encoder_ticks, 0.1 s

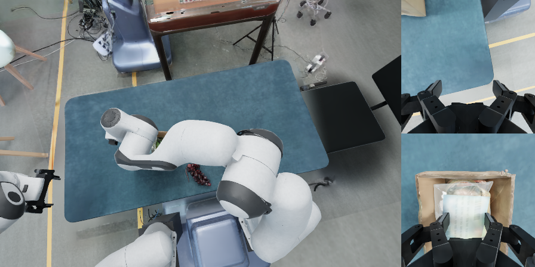R joints 24 30 27 -102 -17 128 -61, 442 236 149, 0 1 -100, 96 -27 0, 58. L joints 15 -27 28 -143 16 116 91, 279 541 287, -4 1 -100, -97 23 4, 85. Camera 160 0 1022, 30 -6 -95, -20 -98 0
2322,2389,2354,893,1859,3504,1351,58,2217,1736,2366,423,2230,3365,3085,85

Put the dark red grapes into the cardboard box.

2322,2387,2355,893,1860,3497,1350,58,2217,1736,2366,423,2230,3365,3085,85
